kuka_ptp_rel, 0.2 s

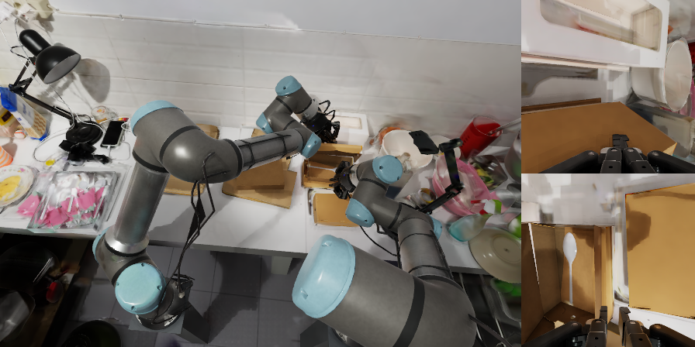R joints 65 -107 143 -144 -67 -111, 427 -243 143, 41 24 -88, -91 6 -41, 16. L joints 47 -54 80 -144 -123 131, 573 -245 191, -9 -67 -74, 0 -74 67, 1. Camera -165 -1 1015, 57 2 -82, 7 -100 2

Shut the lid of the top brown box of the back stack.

R: GRIP(16.3)
L: PTP_REL {A1 -0.27, A2 -0.13, A3 1.18, A4 -0.36, A5 -0.38, A6 -0.14}
L: GRIP(0.3)
